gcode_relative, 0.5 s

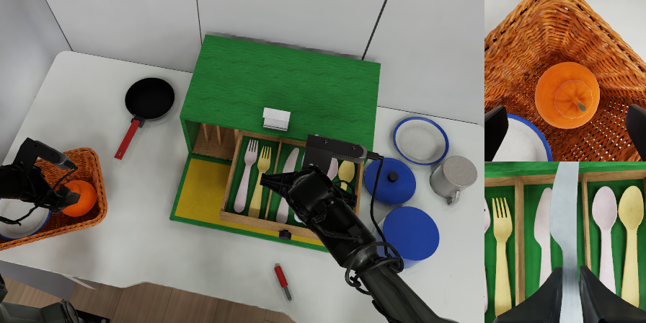R 330 -106 242, 45 -2 -89, -6 -100 -1, 14. L 271 414 123, 34 -23 -91, -31 -94 12, 98. Camera 12 -48 990, 42 8 -91, 20 -98 0

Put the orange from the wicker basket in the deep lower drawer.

T1 G91 G1 X0.0 Y0.0 Z0.0 A-0.1 B0.0 C0.1 S0.0
T2 G91 G1 X-11.4 Y1.2 Z-6.6 A-1.5 B0.1 C-0.4 S99.8
